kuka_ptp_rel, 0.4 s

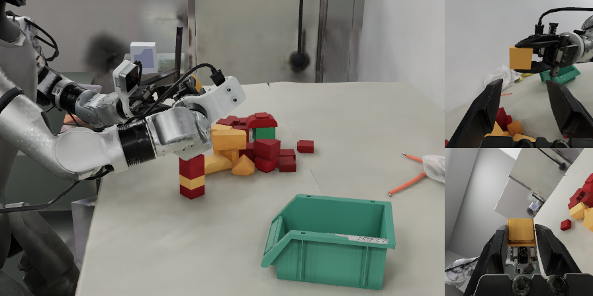R joints -64 -24 12 33 76 63 47, 323 41 179, 5 99 12, 49 8 -86, 31. L joints -14 46 -29 -10 -16 -32 6, 293 70 151, 74 -60 30, -51 -79 -34, 52. Camera 307 -1015 516, 6 92 -39, 100 -6 0

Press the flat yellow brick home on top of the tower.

R: PTP_REL {A1 1.22, A2 -2.94, A3 0.04, A4 -1.45, A5 -0.22, A6 0.68, A7 1.53}
R: GRIP(0.0)
L: PTP_REL {A1 1.58, A2 22.15, A3 1.31, A4 -12.00, A5 -27.38, A6 19.42, A7 -10.14}
L: GRIP(52.3)
